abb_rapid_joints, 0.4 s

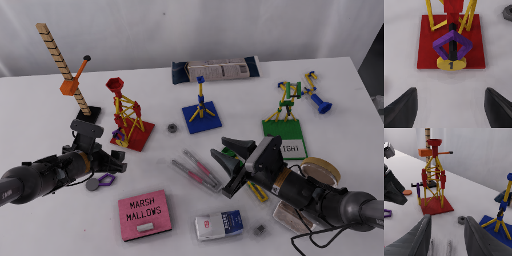R joints 29 95 -28 -28 -58 14, 326 -47 171, 66 74 -13, 74 -67 -1, 31. L joints -6 101 -42 65 -16 -55, 398 224 61, 64 -26 -72, -38 -93 0, 59. Camera 3 5 707, 58 1 -82, -4 -100 -4
T_ROB_R: MoveAbsJ [29.3,95.2,-27.6,-28.4,-58.0,13.8], vmax, fine, tool0;
T_ROB_R: g_MoveTo 30.7;
T_ROB_L: MoveAbsJ [-6.1,100.7,-42.2,65.4,-16.0,-55.3], vmax, fine, tool0;
T_ROB_L: g_MoveTo 58.8;

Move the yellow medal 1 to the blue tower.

T_ROB_R: g_MoveTo 31.0;
T_ROB_L: MoveAbsJ [-6.3,102.1,-43.1,61.5,-17.0,-51.2], vmax, fine, tool0;
T_ROB_L: g_MoveTo 59.4;
